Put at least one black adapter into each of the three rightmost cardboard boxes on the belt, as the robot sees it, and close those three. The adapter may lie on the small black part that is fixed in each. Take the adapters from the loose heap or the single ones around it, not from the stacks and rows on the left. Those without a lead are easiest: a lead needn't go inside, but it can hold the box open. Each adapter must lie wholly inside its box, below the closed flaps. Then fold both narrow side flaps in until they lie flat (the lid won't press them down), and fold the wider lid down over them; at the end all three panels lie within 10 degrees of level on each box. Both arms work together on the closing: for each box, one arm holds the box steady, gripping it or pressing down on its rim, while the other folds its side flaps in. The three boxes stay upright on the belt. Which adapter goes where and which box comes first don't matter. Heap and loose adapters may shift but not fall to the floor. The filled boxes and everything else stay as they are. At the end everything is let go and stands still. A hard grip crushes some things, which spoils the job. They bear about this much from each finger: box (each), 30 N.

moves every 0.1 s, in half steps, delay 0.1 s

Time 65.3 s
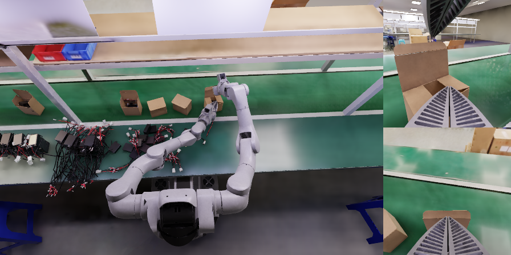C560 R546770487485574566598500522000e565734357 L548797476542524587590499457000e460732349

L498512496
L498512496
R493500528 L498494496
R485498557 L498476496
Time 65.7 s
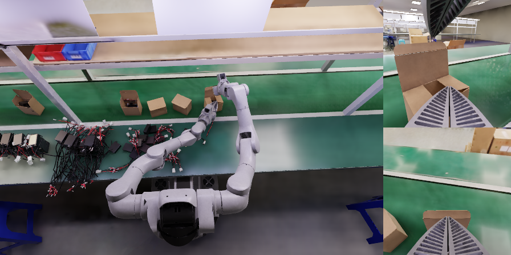C560 R545771487485574565597500522000e564732357 L548797475542525587590499457000e459732349

R482486575 L496480502
R482480577 L496486506
R485502557 L489486477
R490522540 L482480451
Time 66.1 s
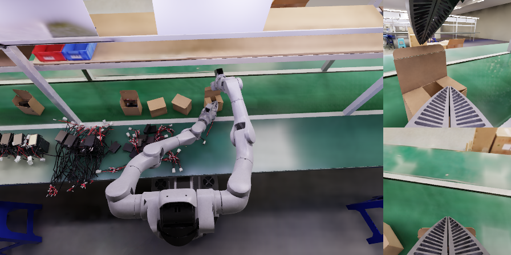C560 R542773499485575565598500522000e557723362 L548795473542526587590500456000e453731351

R495546520 L473478443
R496552510 L471476442
R505536480 L465474446502500502540e422512498
R512518455 L458474450500498502540e422512494
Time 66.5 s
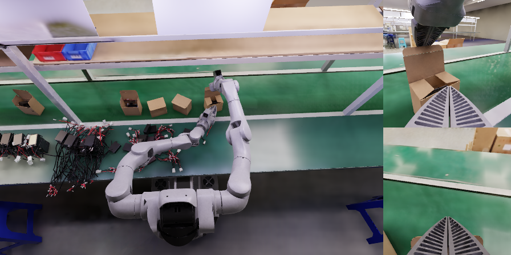C560 R541781502485574566598500522000e553723362 L544792461542526587590499456007e438732353

R523512439 L446484455496498502540
R523514435 L444482459496498504540
R523522437 L435480469496496504534
R519530437 L435478471496498504518
